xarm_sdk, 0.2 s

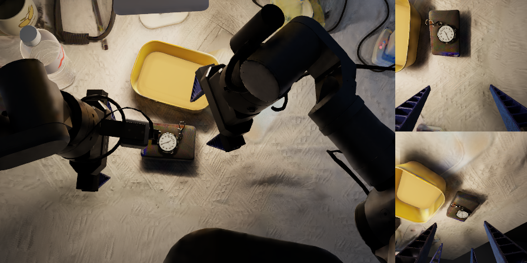R 353 54 113, -13 31 -94, -86 -51 -5, 80. L 278 208 101, 3 -26 -97, -99 -10 0, 102. Camera 136 25 1120, 19 3 -98, 17 -98 0
right.set_servo_cartesian([353.4, 53.5, 113.5, -177.0, 19.7, -58.3])
right.set_gripper_position(661)
left.set_servo_cartesian([278.2, 208.1, 101.0, -180.0, -15.2, -84.1])
left.set_gripper_position(839)

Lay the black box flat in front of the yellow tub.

right.set_servo_cartesian([333.0, 90.7, 103.0, -179.7, 10.6, -64.1])
right.set_gripper_position(658)
left.set_servo_cartesian([254.6, 259.2, 114.0, -180.0, -15.0, -84.0])
left.set_gripper_position(846)
